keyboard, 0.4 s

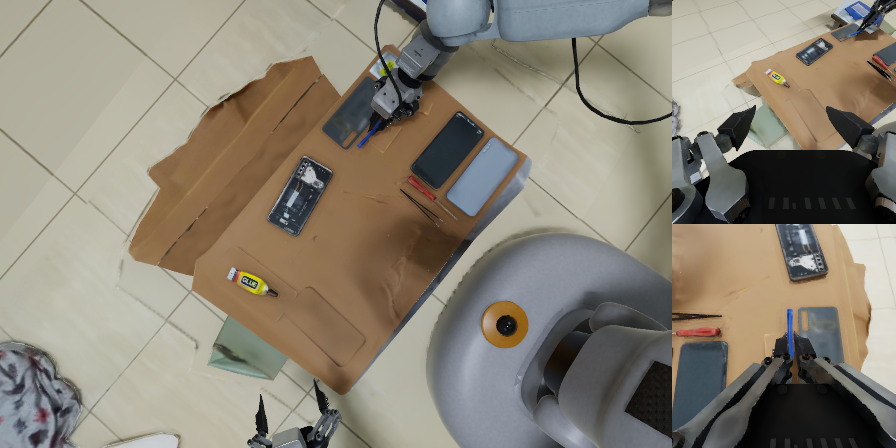R 74 924 244, -38 82 -42, -74 0 67, 9. L -83 804 -233, -23 68 69, 95 0 32, 92. Camera 966, 0 100 6, 100 0 0

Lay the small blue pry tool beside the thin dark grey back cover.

R> d16 f12 w17 q1 x9
